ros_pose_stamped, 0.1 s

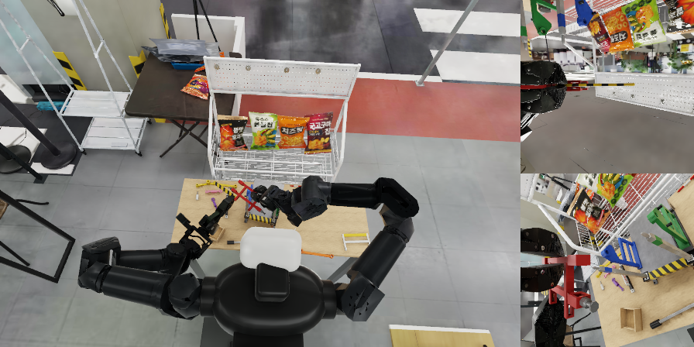R 425 49 355, 53 49 -70, -78 60 -17, 9. L 404 139 338, 79 -59 16, -13 9 99, 3. Camera -125 42 1408, 52 -1 -85, 2 -100 3
right_pose: {position: {x: 0.4254, y: 0.0490, z: 0.3553}, orientation: {x: -0.436, y: 0.812, z: 0.098, w: 0.377}}
right_gripper: {position: 0.0091}
left_pose: {position: {x: 0.4043, y: 0.1390, z: 0.3375}, orientation: {x: 0.581, y: 0.290, z: 0.341, w: 0.680}}
left_gripper: {position: 0.0034}

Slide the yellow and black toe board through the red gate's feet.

right_pose: {position: {x: 0.4253, y: 0.0490, z: 0.3553}, orientation: {x: -0.436, y: 0.812, z: 0.098, w: 0.376}}
right_gripper: {position: 0.0000}
left_pose: {position: {x: 0.4027, y: 0.1365, z: 0.3373}, orientation: {x: 0.581, y: 0.289, z: 0.341, w: 0.681}}
left_gripper: {position: 0.0000}
